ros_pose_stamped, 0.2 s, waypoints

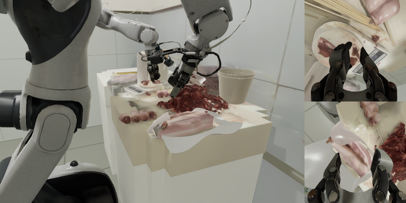R 321 -261 163, -26 39 -88, 49 84 22, 67. L 440 214 85, 7 -7 -100, -70 -71 0, 16. Camera 14 -831 355, 35 87 -34, 93 -37 0
right_pose: {position: {x: 0.3205, y: -0.2609, z: 0.1631}, orientation: {x: -0.229, y: -0.943, z: -0.161, w: 0.179}}
right_gripper: {position: 0.0670}
left_pose: {position: {x: 0.4400, y: 0.2145, z: 0.0850}, orientation: {x: 0.924, y: -0.380, z: 0.046, w: 0.017}}
left_gripper: {position: 0.0156}

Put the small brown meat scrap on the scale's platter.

right_pose: {position: {x: 0.3203, y: -0.2610, z: 0.1628}, orientation: {x: -0.230, y: -0.943, z: -0.161, w: 0.179}}
right_gripper: {position: 0.0676}
left_pose: {position: {x: 0.4465, y: 0.2212, z: 0.0774}, orientation: {x: 0.924, y: -0.379, z: 0.047, w: 0.018}}
left_gripper: {position: 0.0004}
